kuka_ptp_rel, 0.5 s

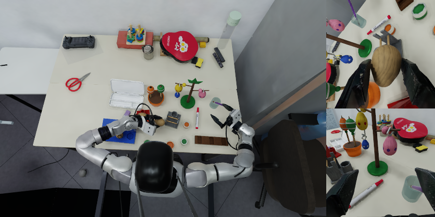R joints -35 -86 65 27 99 -31 61, 324 -279 151, 69 71 -17, 72 -70 -1, 82. L joints -69 80 -74 -31 -26 -1 -24, 251 18 131, 21 -81 -54, -75 22 -63, 41. Camera -5 -18 1004, 35 2 -94, 6 -100 0

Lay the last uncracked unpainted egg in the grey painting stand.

R: GRIP(82.6)
L: PTP_REL {A1 -5.06, A2 -13.00, A3 0.50, A4 6.54, A5 -10.87, A6 13.58, A7 -2.56}
L: GRIP(0.0)
